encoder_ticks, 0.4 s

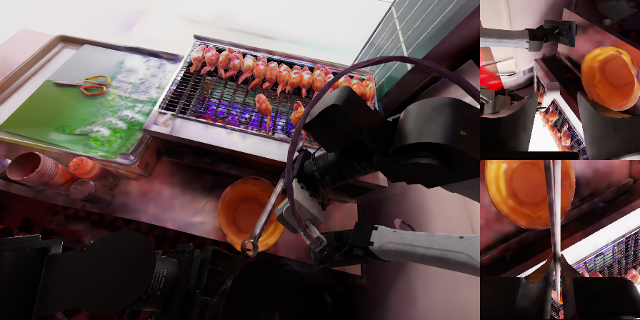R joints 52 73 77 -73 -16 -88, 158 -112 319, 0 46 -89, 59 72 37, 8. L joints -84 53 56 -40 22 97, 4 33 353, -29 -77 -57, 4 58 -81, 55. Camera 32 25 702, 42 -9 -90, -10 -99 5
2638,2875,2929,1222,1863,1041,8,1097,2656,2684,1589,2298,3147,55

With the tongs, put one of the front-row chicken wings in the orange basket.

2669,2847,2886,1274,1819,927,0,1120,2645,2683,1589,2362,3205,55
